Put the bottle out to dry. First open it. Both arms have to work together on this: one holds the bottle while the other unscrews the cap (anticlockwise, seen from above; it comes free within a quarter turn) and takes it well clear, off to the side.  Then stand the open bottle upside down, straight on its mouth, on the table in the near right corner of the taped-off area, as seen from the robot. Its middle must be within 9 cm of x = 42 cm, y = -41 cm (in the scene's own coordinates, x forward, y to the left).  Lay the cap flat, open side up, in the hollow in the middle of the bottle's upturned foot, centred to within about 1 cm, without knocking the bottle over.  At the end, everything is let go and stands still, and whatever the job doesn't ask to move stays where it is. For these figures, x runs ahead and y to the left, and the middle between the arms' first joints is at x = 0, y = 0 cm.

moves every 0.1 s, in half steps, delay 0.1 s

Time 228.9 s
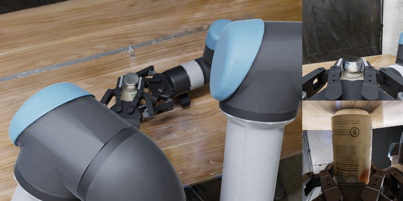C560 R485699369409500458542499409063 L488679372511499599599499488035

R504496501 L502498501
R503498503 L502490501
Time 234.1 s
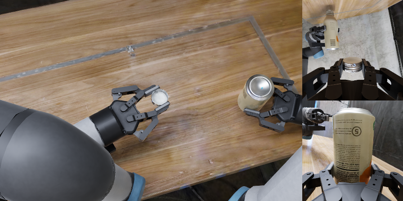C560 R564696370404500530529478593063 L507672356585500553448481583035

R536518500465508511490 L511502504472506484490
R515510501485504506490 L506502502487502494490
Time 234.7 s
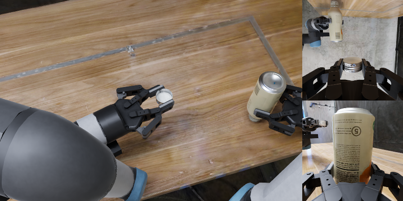C560 R569699370406500534534500594063 L509672356587500550450500587035

hold
R500504500501500503490
R500506500
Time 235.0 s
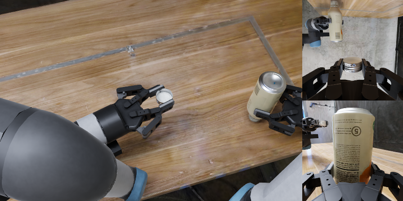C560 R569699370406500534534500594063 L509672356587500550450500587035

R500508500504500501490
R500508500
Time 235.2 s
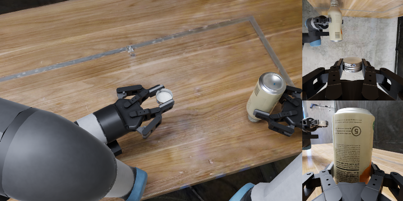C560 R569700370406499534534500594063 L509672356587500550450500587035

R500506500
R502504501502500501490
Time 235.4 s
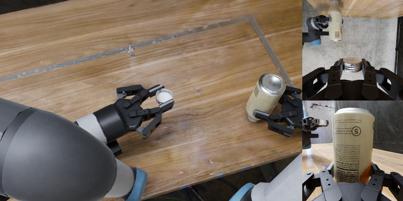C560 R569701370406499534534499594063 L509672356587500550450500587035

R502504501501500503522
R500504500501500503522
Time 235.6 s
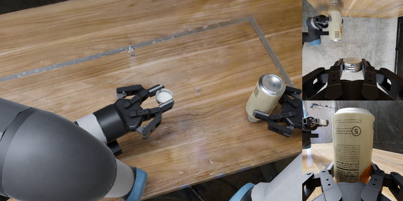C560 R569701370406499534534498594063 L509672356587500550450500587035

R500502500500500500522
R502500501501500498514
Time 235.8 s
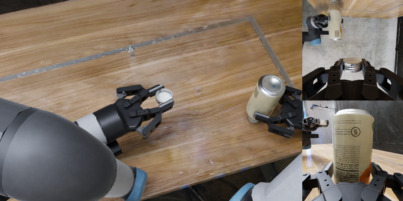C560 R569701370406498534534498594077 L509672356587500550450500587035

R502500501
hold
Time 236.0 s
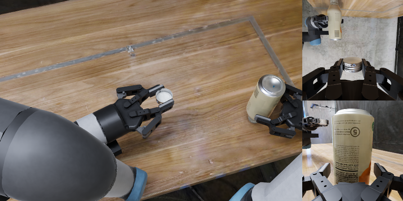C560 R569701370406498534534498594085 L509672356587500550450500587035

hold
R507500498 L516500501500502500490
R516498495 L532498505
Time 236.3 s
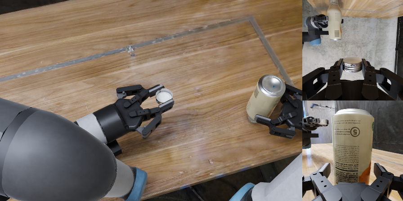C560 R570701370406498534534498594085 L509672356587500550450500587035

R531496489 L574498512500508500490
R543494485 L606498519500512500490
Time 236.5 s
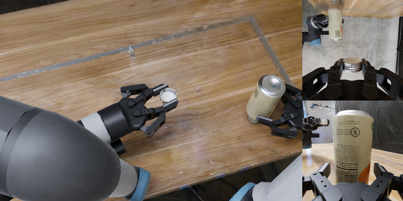C560 R571701369406498534534498594085 L513672357587500549451500587035

R550494483 L639498526500516500490
R553494482 L649498527500516500490
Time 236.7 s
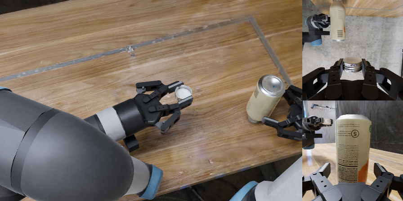C560 R575701368406498534534498594085 L523672359589500545455500589035

R541496486 L655498527500516500490
R530498491 L654498525500516500490
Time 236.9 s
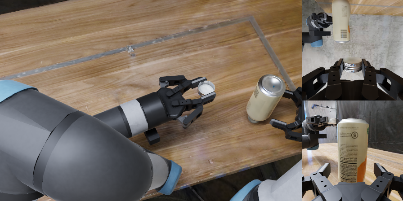C560 R580700366406498534534498594085 L537671362591500541459500591035

R514500496 L644498523500514500490
R507500498 L636498523500514500490
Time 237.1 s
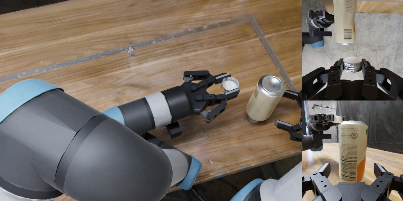C560 R582700366406498534534498594085 L550671365593500536464500593035

L599500514500510500490
L567500508500506500490
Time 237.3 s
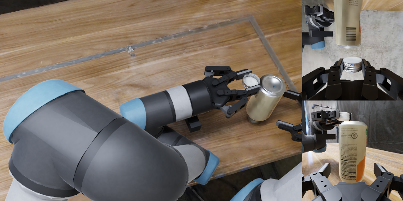C560 R582700365406498534534498594085 L562671367595500532468500595035

L529500501
L515500501
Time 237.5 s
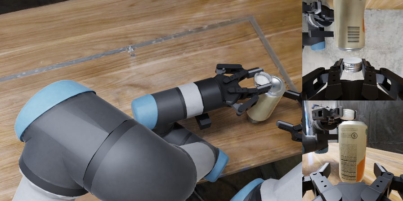C560 R582700365406498534534498594085 L567671368595500531469500595035

L503502497
L503502497
